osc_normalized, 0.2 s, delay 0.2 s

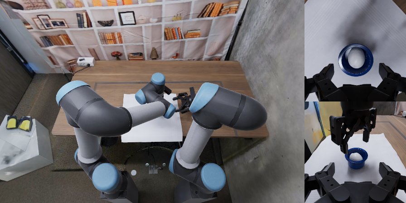R 465 -113 120, 0 91 -42, 100 0 0, 85. L 465 1 93, 0 1 -100, -72 -70 0, 84. Camera -152 29 1062, 57 0 -82, 0 -100 -1

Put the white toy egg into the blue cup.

[0.000, 0.000, 0.000, 0.000, 0.000, 0.000, -1.00, -0.044, 0.124, 0.129, 0.000, 0.000, 0.000, -0.99]
